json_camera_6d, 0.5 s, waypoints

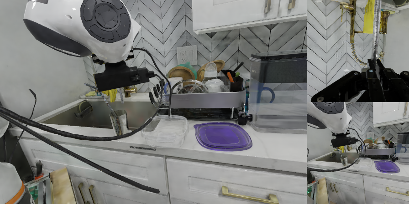R -143 -151 552, -22 -8 97, -96 19 -20, 9. Camera 557, -11 -94 -33
{"arm": {"position": [-0.143, -0.151, 0.552], "rotation": [0.168, 0.978, 0.121, -0.962, 0.190, -0.197], "gripper": 0.009}}

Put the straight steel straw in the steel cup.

{"arm": {"position": [-0.165, -0.139, 0.546], "rotation": [0.184, 0.976, 0.116, -0.934, 0.210, -0.288], "gripper": 0.000}}
